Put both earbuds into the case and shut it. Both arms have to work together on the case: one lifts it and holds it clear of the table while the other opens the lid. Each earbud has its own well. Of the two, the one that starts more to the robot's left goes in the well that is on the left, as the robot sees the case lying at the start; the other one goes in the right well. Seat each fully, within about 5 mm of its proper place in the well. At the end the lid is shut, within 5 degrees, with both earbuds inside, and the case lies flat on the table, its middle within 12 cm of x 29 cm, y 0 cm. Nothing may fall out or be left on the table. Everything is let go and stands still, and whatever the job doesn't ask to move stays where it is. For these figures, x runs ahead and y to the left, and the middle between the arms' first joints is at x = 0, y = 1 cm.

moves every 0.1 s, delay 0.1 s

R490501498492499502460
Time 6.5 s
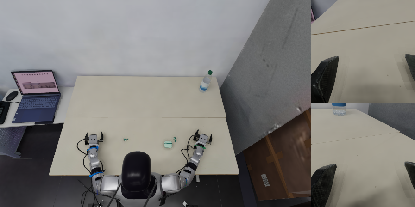C559 R592782366541518589591490460082e548760287 L401782364481523596597520514082e430764277

R480501497485498505460
R471500497480497507465
R468501497479496508484
R470501495478496507494
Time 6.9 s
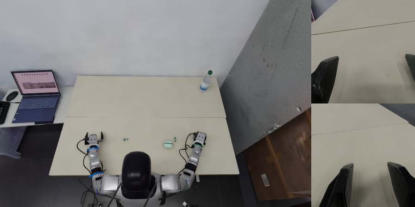C559 R585782366537535586593489465037e548760284 L401782364481523596597520514082e430764277

R471503494477497507500
R471503493477497508500
R471504491477497508500
R471505490476497507500
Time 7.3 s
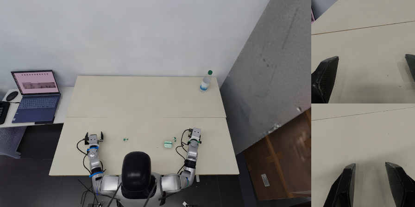C559 R575782364529559575595489471033e550758289 L401782364481523596597520514082e430764277

R471506490476497507500
R472506489476497507500
R473506488476497507500
R472508487475497507500
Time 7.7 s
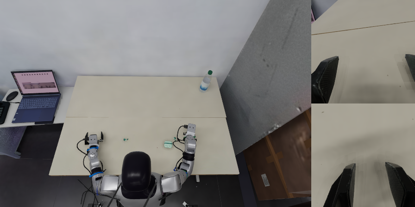C559 R565781363522578558597489477033e549753299 L401782364481523596597520514082e430764277

R466508488475495510500
R462507490476495511500
R465505490476496510500
R469505490478496509500
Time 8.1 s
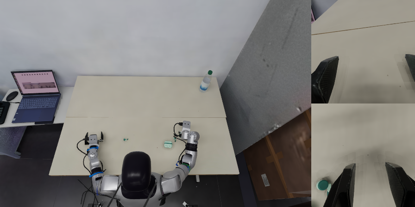C559 R555782360514593535598491484033e552743308 L401782364481523596597520514082e430764277

R476504490481497508500
R481504491484498506500
R489502494490499503500
R490501495492499503500
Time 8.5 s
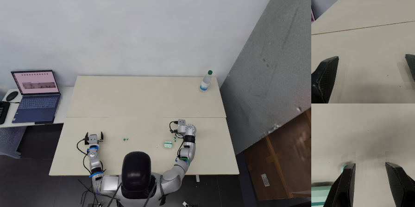C559 R548783358507599515599495489033e549736315 L401782364481523596597520514082e430764277

R489500497493499504500
R488499499493499504500
R491500497493499502500
R492501496492499502500
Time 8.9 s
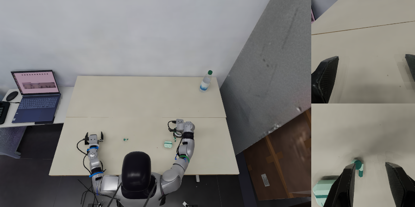C559 R544783357503600507600498490033e546731319 L401782364481523596597520514082e430764277

R490500497492499503500
R495501497494500500500
R500502496496500499500
hold
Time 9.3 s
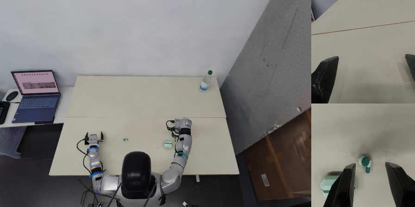C559 R541783356500600500600500491033e543726322 L401782364481523596597520514082e430764277

hold
R498497501
R498497502
R498498501
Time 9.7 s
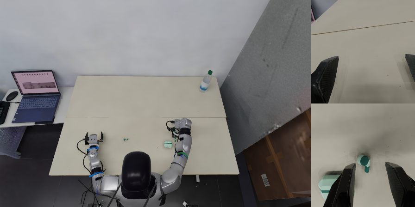C559 R541783356501600499600499492033e542726322 L401782364481523596597520514082e430764277

hold
hold
hold
R496504499500501501500
R493509499
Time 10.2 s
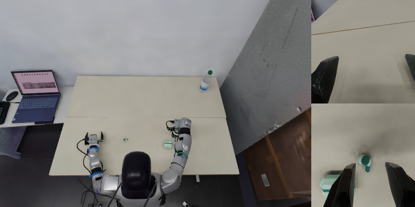C559 R541783356501600498600499492033e542726322 L401782364481523596597520514082e430764277

R492511500
R494510502501501501500
R498509501
R500509500
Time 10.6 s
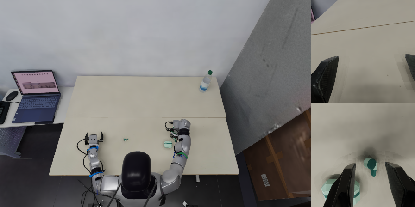C559 R539787356500600498600500490033e542728322 L401782364481523596597520514082e430764277

R501506500
R501503500
hold
hold
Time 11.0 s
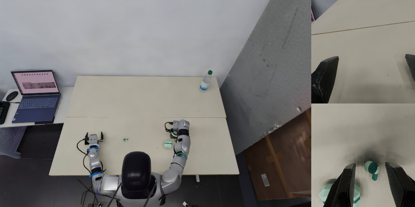C559 R539788356500600498600500490033e541729322 L401782364481523596597520514082e430764277

R501501500500500500467
R501501500500500500467
R501501500500500500481
R501500500500501500483
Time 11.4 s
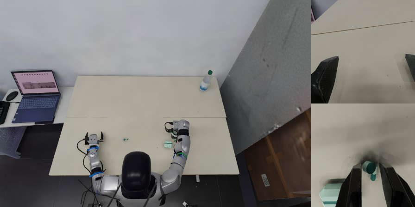C559 R539788356500600498600500491018e541729322 L401782364481523596597520514082e430764277

R501500500500501500483
R501500500500501500483
R501493499500492500490
R502486498500485500490
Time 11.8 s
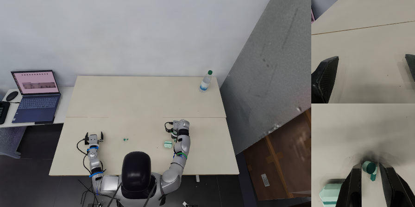C559 R539788356499600499600501491018e542728322 L401782364481523596597520514082e430764277

R507478494500478499490
R510475490500477499490
R510476485499476499490
R505479482497475501490
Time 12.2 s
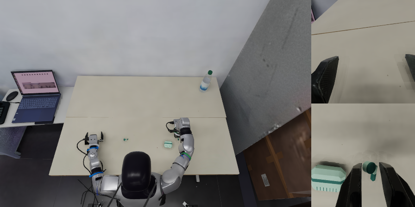C559 R543780355501600501599499513018e547723320 L401782364481523596597520514082e430764277

R498485482497475500490
R495489484498476498490
R483494486499477500490
R477496488500477500490e503488497
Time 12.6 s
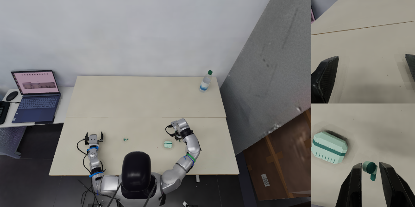C559 R542775349500600498591500542018e552717317 L401782364481523596597520514082e430764277

R469500489500478501490e498491501
R464504486499478501490
R462508486499478501490
R459507488500478502490
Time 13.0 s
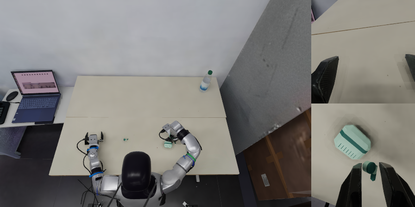C559 R533775345502600499576500565018e551715317 L401782364481523596597520514082e430764277

R459506489500478502490
R459505489500478502490e481495511
R459505489500478501490e478492512
R461507488499478501490
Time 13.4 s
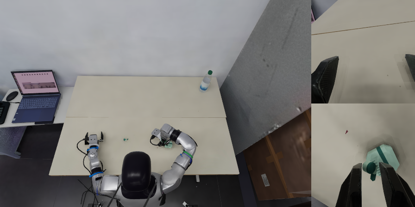C559 R519777342501600499554500584018e545716321 L401782364481523596597520514082e430764277

R461509486498479501490
R462507490500479501490
R462505492501479501490
R463505492502478500490e468495507
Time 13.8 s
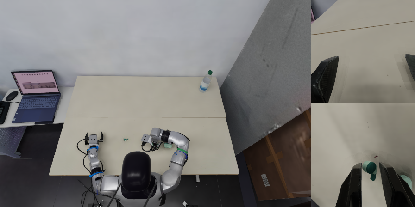C559 R506780337501600497533502594018e537716325 L401782364481523596597520514082e430764277

R463505492502478500490e466493506
R465507492501479500490
R477505495500487501490
R480503499501489501490
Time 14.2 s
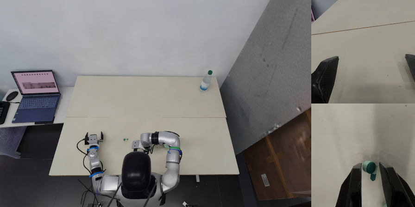C559 R492783332501600498502502600018e524715327 L401782364481523596597520514082e430764277

R479503498501489501490
R478504497501487501490
R486502500501493501490
R489502501501493501490
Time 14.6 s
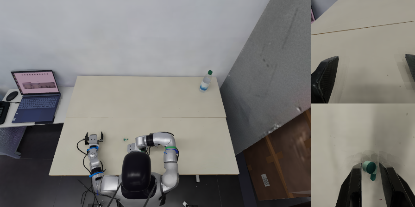C559 R486784331501600498488502599018e518715327 L401782364481523596597520514082e430764277

R489503500500492501490
R488503500501491501490
R489503501501492501490
R492501501501495501490
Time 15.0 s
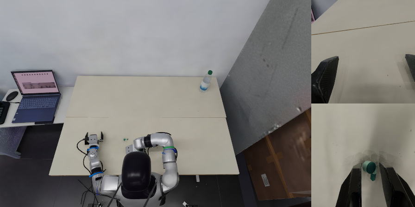C559 R483786330501600498478502598018e515715327 L401782364481523596597520514082e430764277

R494503502501494501490
R496505502501493501490
R495507502501491501490
R496504501501494501490
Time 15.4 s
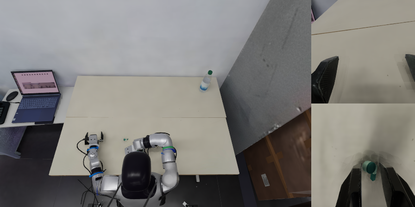C559 R482788330501600499471502596018e514715327 L401782364481523596597520514082e430764277

R497501501500497501490
R498499500
R497499500
R497499501
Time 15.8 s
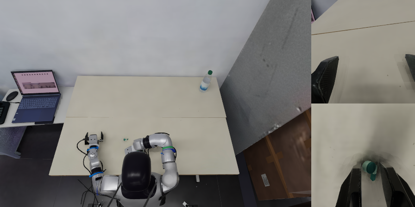C559 R481788330501600499467501594018e514716327 L401782364481523596597520514082e430764277

R498499501
R497499501
R498500501
hold
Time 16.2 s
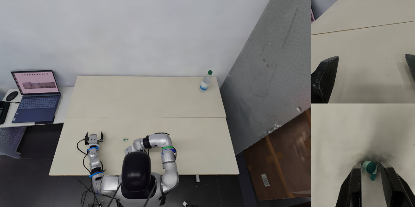C559 R481788330501600499467501594018e514716327 L401782364481523596597520514082e430764277

hold
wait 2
R500500499500500500515
R500500499500500500515
R500500499500500499512
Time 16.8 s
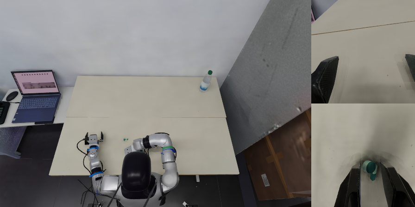C559 R481788331500600499467501594025e514716326 L401782364481523596597520514082e430764277

hold
hold
hold
hold
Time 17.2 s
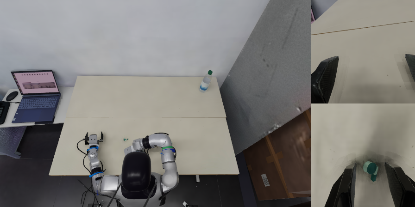C559 R481788330501600499467501594032e514716326 L401782364481523596597520514082e430764277

R503490502503507503540
R505481502505514506540
R511481499505518508529
R516486497504519508510
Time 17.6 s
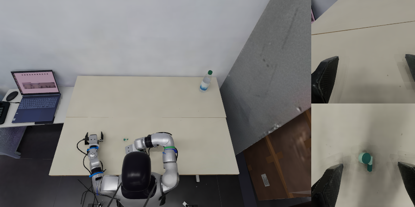C559 R482785332496600504478495597068e518715327 L401782364481523596597520514082e430764277

R520491498504519508500
R521492498505519508500
R522493498505518508500
R523494498505518508500
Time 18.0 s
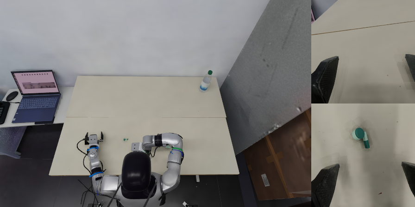C559 R491782333490599513504487599074e531718326 L401782364481523596597520514082e430764277

R523496499505518509500
R523496499505518509500
R521496500506518509500
R519496500506518509500
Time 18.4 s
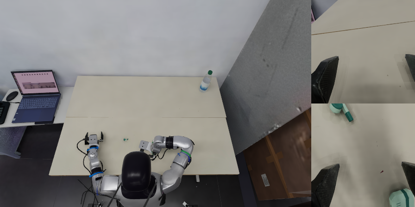C559 R501781334486596523530482594074e545719321 L401782364481523596597520514082e430764277

R517496500506518509500
R516496501506518510500
R514496501506519510500
R513496502507519509500
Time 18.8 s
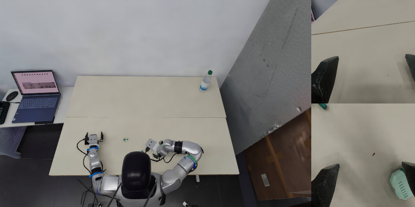C559 R509780335484593534553479582074e555719314 L401782364481523596597520514082e430764277

R511495503507519509500
R512496503507519509500
R511496503507519509500
R510495504507519509500
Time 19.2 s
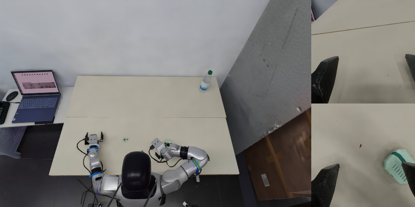C559 R515779335485588545574480564074e562720306 L401782364481523596597520514082e430764277

R509495504507519509500
R509495504508519509500
R508495504508519509500
R508495504508519509500
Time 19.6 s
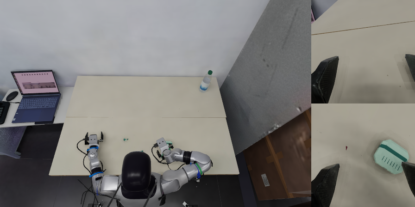C559 R519779337488584553587483545074e565720301 L401782364481523596597520514082e430764277

R508495504508519509500
R509495504508520509500
R508495504507519508500
R507495503507517507500
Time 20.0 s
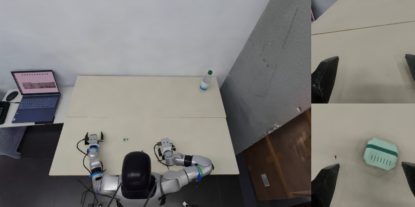C559 R523778338496578563598490518074e566723297 L401782364481523596597520514082e430764277

R504496502505513506500
R504496501505512506500
R504496501505514507500
R503497501505512506500
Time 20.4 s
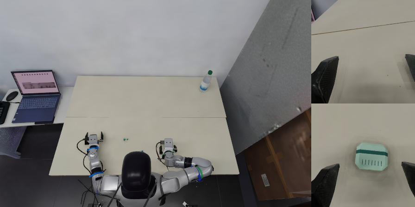C559 R526777340504574568600496499074e567725296 L401782364481523596597520514082e430764277

R500497500503507504500
R499498499502502502500
R499499498
R498499498
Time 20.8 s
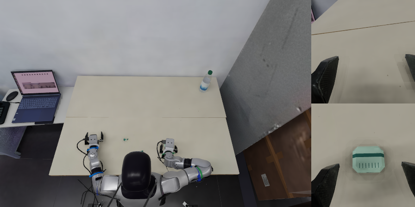C559 R527776340508571570599499490074e566727296 L401782364481523596597520514082e430764277

R498499498
R498500497
R499500498
hold
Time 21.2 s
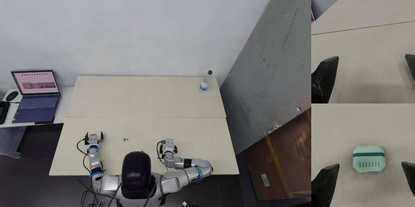C559 R527776340507571570600500490074e566727296 L401782364481523596597520514082e430764277

hold
hold
R500509502
R500519504498500501500
R502523507
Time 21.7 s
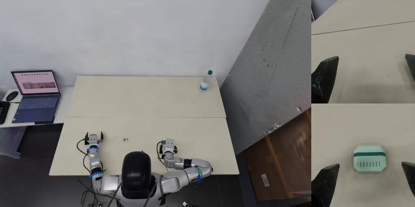C559 R526778340506571570600500490074e566728296 L401782364481523596597520514082e430764277

R503521509
R502517509
R501514508
R501510506
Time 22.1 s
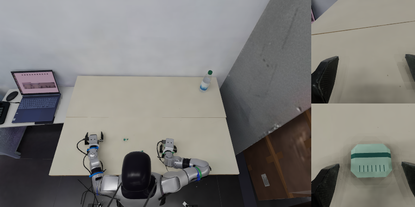C559 R527784343506572569600501490074e565732297 L401782364481523596597520514082e430764277

R501509505
R501506503
R500503501
R500502500500500500460
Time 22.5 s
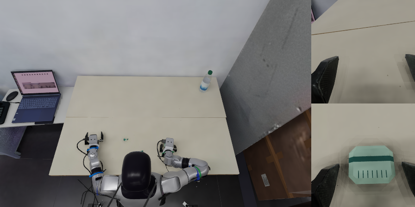C559 R527787344506572569599501490074e564733297 L401782364481523596597520514082e430764277

R500502500500500500460
R499501500500500500460
R499501500500500500460
R499501499499500500460
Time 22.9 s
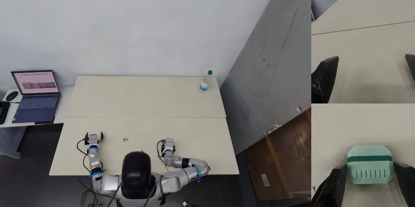C559 R527787345506572569599501490053e564733297 L401782364481523596597520514082e430764277

R499501499499499500460
R499501500
R500501500
hold
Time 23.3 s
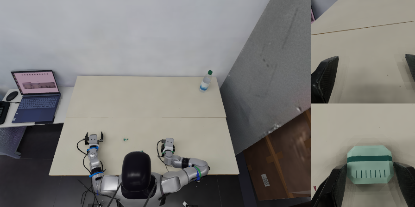C559 R527787345506572569600501491053e564733297 L401782364481523596597520514082e430764277

hold
R499492500503494502490 L509495498495506503460
R497483500506488505490 L518490496490512506460
R489480501509484508490 L525487494487517508463
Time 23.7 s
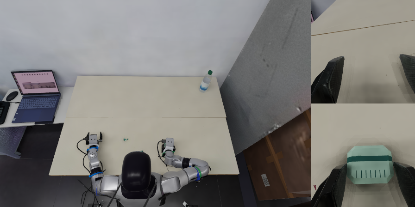C559 R528786344503572570600502494053e565731296 L403781363484525595597522510058e429763277

R480480503511481510490 L528486494487518507482
R476483504512480511490 L528487494486517507493
R478484504512480510490 L527488493486517507500
R477486504512481510490 L526489492486516507500
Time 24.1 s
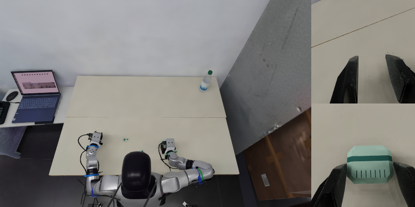C559 R522781345478563575598513517053e568726293 L412775362502539592593532485031e422759274

R478487505512481509490 L525489491486516507500
R478488504512481509490 L526488492485516507500
R477489504512481509490 L526488492485516507500
R477489503512481509490 L528489491485516507500
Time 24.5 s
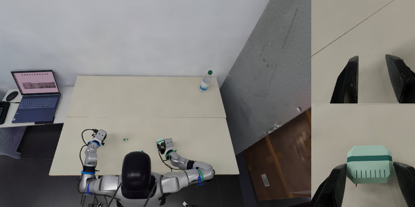C559 R514777346454549574589521541053e568727292 L421770360516555582584537460031e415752278

R476489503512481509490 L528490490485516507500
R477489502512481509490 L530489490485516507500
R478489503512481509490 L531490489485515507500
R479488504512482509490 L533490489485514507500
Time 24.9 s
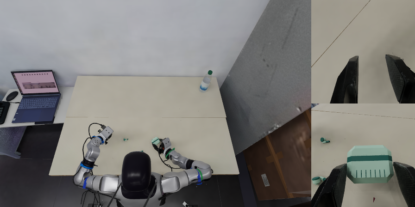C559 R505775346433535565574524563053e566731293 L433764357527569568568536437031e411742286

R480487505512483509490e493517505 L534492489485513507500
R486489504509488506490e495514502 L524497490488508505500
R488489504509489506490 L523499490488507505500
R487489504509488506490 L526495492488509505500
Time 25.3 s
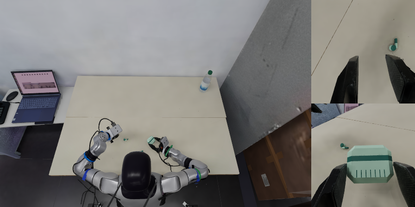C559 R498773346418521554557524578053e564737295 L446759355531579552553531421031e411734298

R487490504509488506490 L526492494490509505500
R487489505510488506490 L527495493488508505500
R486489504510487507490 L530494493488508506500
R487490504509489506490 L527493495490507506500
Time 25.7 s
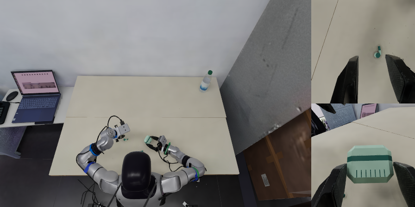C559 R493771346409511541542521588053e561741298 L457755352533586539539525411031e416727308

R488490504509489507490 L526495494489508506500
R486489504509488507490 L528493495488509506500
R488490505508489507490 L526492497490507505500
R490490506508490506490 L523496498490507504500
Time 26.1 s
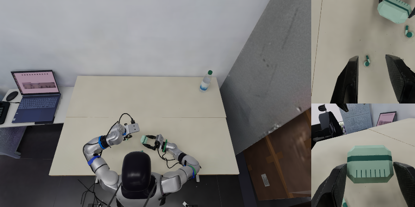C559 R487769346403500525525515596053e555745302 L469752350529593523524517404031e425719317

R491490506508491506490 L520498498491507504500
R491490506507491506490 L520497500493507503500
R494491505506494505490 L515497501495505502500
R495491506505495505490 L511500503496504501500e512488503
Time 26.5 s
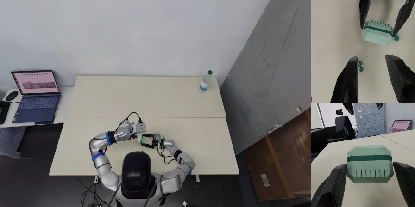C559 R482767346401493512511510599053e549749306 L476752348525596510512507401031e433714321

R494491505505495505490 L508502504497503501500e509490502
R494491505505495505490 L507504503496503501500
R496492505505496504490 L506504503497503501500
R496492505504497504490 L506502504498503500500
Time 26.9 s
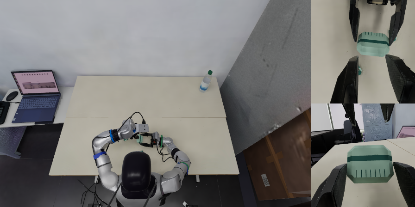C559 R480766346401488504503506600053e544750308 L478755347522597503506501400031e436711322

R495492505504497504490 L507501504499503500500
R496492505504497504490 L506499505500502500500
R498493505503499503490 L504497506
R500494505 L503495507
